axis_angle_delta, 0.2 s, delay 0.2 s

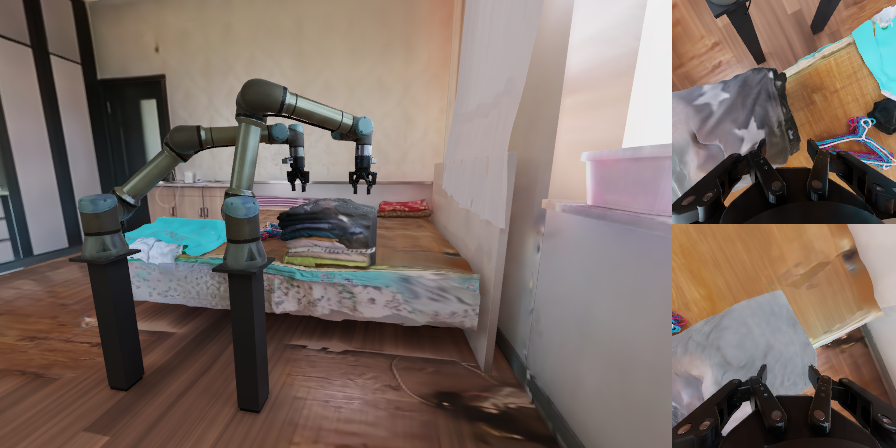R 436 -674 339, -1 1 -100, -45 -89 -1, 68. L 513 -338 342, 3 -1 -100, 46 89 0, 69. Camera -887 -803 438, 97 18 -18, 19 -98 0

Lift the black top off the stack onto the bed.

right position: 0.2 0.1 -0.5; rotation: -0.05 -0.04 1.00 0.6; gripper: 4.4
left position: -0.2 0.1 -0.4; rotation: -0.53 0.15 0.84 0.8; gripper: 4.4
